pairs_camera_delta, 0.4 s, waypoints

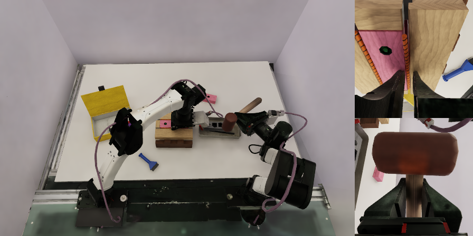R 258 -7 912, -55 -67 50, -4 -58 -81, 25. L -11 39 968, 0 52 86, 0 86 -52, 14. Camera 944, 0 -52 -85

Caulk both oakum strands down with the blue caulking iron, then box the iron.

R: position x=+0 y=+0 z=+0 grip=-25 | L: position x=+0 y=-1 z=-2 rotation rx=+0.2 ry=+0.2 rz=-0.1 grip=+1
